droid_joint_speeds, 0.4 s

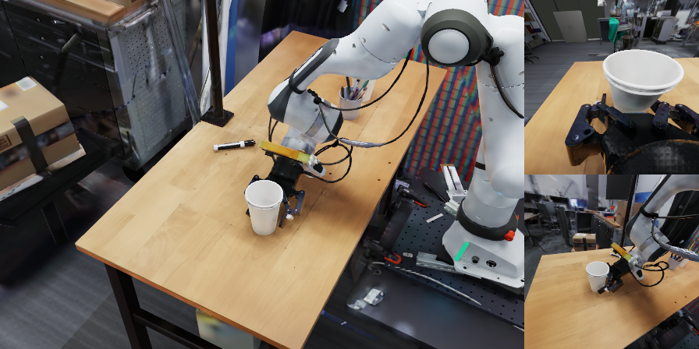R joints 20 19 -7 -134 84 114 32, 433 314 32, -11 89 -44, 99 11 -3, 83. Camera -50 1011 989, 42 -60 -69, -82 -57 0

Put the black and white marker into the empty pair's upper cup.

[0.00, -0.01, 0.00, 0.00, -0.01, 0.01, 0.03, 0.00]
